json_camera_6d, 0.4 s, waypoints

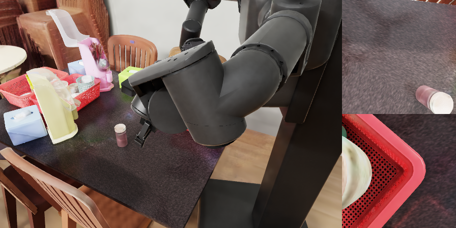R 90 -78 1069, 0 82 58, -22 -57 80, 84. L -77 75 795, -30 68 67, 47 -50 73, 96. Camera 700, 0 -82 -57
{"right": {"position": [0.090, -0.078, 1.069], "rotation": [-0.976, 0.126, -0.175, -0.216, -0.565, 0.796], "gripper": 0.084}, "left": {"position": [-0.077, 0.075, 0.795], "rotation": [-0.830, -0.533, 0.165, 0.468, -0.504, 0.726], "gripper": 0.096}}

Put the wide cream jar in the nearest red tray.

{"right": {"position": [0.090, -0.043, 1.094], "rotation": [-0.978, 0.118, -0.169, -0.206, -0.560, 0.802], "gripper": 0.072}, "left": {"position": [-0.077, 0.075, 0.795], "rotation": [-0.830, -0.533, 0.165, 0.468, -0.505, 0.725], "gripper": 0.096}}
